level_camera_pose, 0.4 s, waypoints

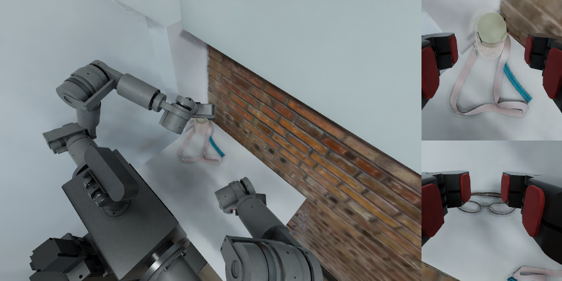R 136 1035 232, 5 100 7, -100 4 8, 55. L -58 843 675, 5 84 55, 100 0 -9, 106. Camera 1106, 0 85 53, 100 0 0
R534759308505600507400504508055 L486711419505584555600500491106

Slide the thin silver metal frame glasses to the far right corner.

R534769308505600509401504510056 L485711419505584555600500491106
